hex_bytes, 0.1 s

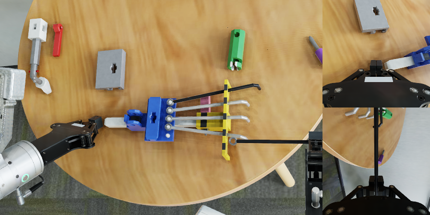R 19 645 147, 8 47 88, 4 -88 47, 4. L -330 700 218, 41 72 55, 91 -29 -30, 0. Camera 715, -28 91 31, 96 29 0

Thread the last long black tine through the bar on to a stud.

7FC800800800800800FFF800800800800800800FFF
